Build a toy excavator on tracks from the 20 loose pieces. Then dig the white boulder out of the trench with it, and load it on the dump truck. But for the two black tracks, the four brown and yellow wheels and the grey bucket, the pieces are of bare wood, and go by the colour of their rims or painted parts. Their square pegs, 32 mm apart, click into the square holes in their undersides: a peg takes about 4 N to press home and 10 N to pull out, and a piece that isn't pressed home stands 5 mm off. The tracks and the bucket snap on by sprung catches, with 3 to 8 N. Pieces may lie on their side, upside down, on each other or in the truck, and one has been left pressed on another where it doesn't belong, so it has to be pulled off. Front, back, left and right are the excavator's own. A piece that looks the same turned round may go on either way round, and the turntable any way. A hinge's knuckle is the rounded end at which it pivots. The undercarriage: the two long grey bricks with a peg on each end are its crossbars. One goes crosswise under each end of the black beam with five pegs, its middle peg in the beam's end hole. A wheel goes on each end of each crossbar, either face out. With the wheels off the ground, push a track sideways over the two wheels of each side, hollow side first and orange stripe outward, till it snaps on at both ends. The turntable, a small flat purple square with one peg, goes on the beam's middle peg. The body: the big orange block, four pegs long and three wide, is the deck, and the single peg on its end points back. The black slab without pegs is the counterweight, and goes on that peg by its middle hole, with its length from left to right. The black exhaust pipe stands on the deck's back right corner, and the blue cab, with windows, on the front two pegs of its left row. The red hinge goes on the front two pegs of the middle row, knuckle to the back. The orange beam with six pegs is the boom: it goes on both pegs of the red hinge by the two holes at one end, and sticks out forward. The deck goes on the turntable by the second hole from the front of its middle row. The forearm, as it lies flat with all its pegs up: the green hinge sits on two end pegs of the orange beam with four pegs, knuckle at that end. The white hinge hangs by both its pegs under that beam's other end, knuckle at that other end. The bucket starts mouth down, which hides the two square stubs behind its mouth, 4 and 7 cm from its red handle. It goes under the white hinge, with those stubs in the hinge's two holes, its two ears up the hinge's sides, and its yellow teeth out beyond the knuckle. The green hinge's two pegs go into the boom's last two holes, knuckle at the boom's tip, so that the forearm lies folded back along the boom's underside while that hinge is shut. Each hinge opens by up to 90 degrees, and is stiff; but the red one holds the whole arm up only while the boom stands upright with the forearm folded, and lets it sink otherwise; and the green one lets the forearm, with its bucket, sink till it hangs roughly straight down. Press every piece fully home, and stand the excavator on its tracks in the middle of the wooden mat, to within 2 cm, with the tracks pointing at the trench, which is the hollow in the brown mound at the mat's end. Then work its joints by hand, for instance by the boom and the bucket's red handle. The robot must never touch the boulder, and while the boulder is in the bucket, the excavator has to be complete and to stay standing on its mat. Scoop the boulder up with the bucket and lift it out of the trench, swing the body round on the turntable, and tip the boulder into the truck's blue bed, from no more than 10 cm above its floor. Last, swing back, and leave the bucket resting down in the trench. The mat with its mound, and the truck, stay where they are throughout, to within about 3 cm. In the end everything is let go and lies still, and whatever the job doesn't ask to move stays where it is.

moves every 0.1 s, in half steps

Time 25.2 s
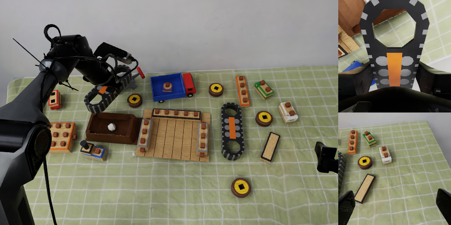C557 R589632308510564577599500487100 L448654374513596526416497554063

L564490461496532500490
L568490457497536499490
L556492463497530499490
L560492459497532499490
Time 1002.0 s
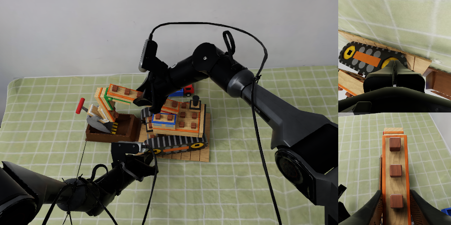C557 R473634348424564509512501599031 L478672324548558566413540528000

R499496498 L482500519500494500500
R499496498 L482498519500494500500
R498496496 L482498519500494500500
R498496496 L482498519500494500500
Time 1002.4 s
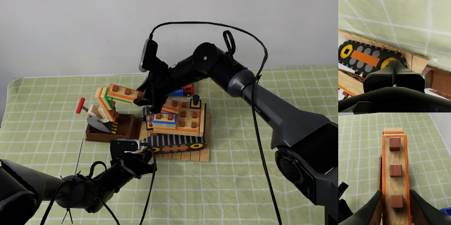C557 R473634349424564509512500599031 L477672325547558566413540528000

R498498496 L483498517499494498500
R498498496 L486498513499494498500
R498498496 L488498512500494500500
R498498496 L488498512500494500500
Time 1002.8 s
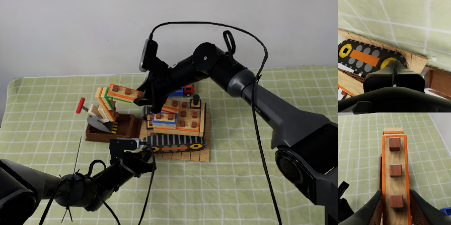C557 R473634349424564509512500599031 L477672326548559566413540527000

R498498496 L488498512500494500500
R498498496 L489498510
R498498496 L492498506
R498498496 L495498504
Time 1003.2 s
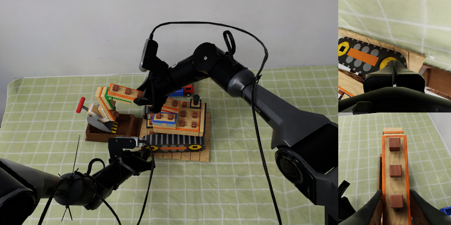C557 R473634349424564510513500599031 L476672327547559566412540526000

L497498504
R496498497 L496500502
hold
hold
hold
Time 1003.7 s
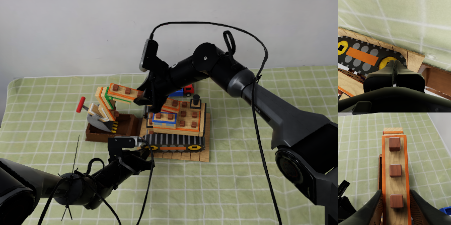C557 R473634349424564510513500599031 L475672327546559567412540525000

hold
L499500503
L498500505
L495500509
L496502511
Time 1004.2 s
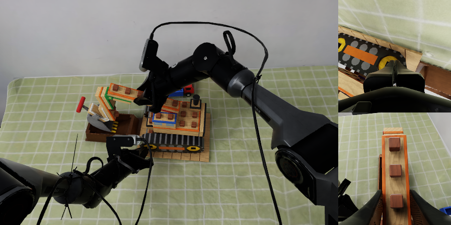C557 R473634349424564510513500599031 L474672328545558568412540524000

L500502509
L502502508
L503502505
L504502505
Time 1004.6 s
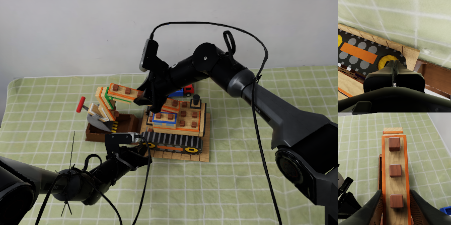C557 R473634349424564510513501599031 L473672330545558568412540524000

L505504502
L506504499
L506502499
L506502499
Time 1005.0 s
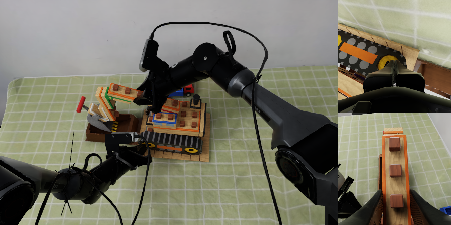C557 R473634349424564510513501599031 L473672330545558568412540524000

L506502499
L505502497
L505502497
L505500497
L505500497
L504500498
L504500498
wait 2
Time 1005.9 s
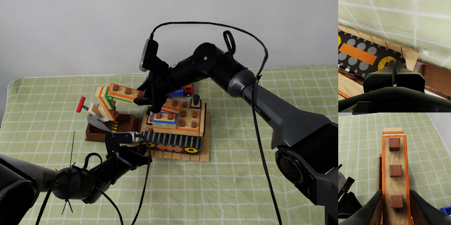C557 R473634349424564510513501599031 L473672330545559567412540524000

R500498500500500500524 L495492485
R500498500500500500524 L486486471498500501500
R504494505503500501513 L471476461491496495500
R508490507 L458470453483492492500
